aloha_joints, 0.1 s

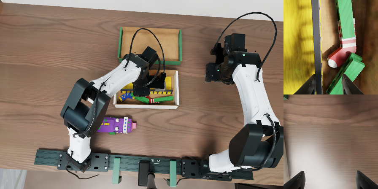R joints 0 97 80 -60 -1 -2, 360 -252 153, 24 1 -97, 3 -100 0, 56. L joints -33 116 81 -53 11 55, 307 21 60, -6 -19 -98, -100 -5 7, 29. Camera 10 23 925, 31 1 -95, 6 -100 1
[-0.574, 2.020, 1.420, -0.930, 0.195, 0.954, 0.32, 0.003, 1.688, 1.402, -1.046, -0.015, -0.043, 0.61]

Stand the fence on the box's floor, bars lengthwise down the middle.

[-0.522, 1.821, 1.312, -0.922, 0.247, 1.010, 0.54, 0.003, 1.688, 1.402, -1.046, -0.015, -0.043, 0.62]
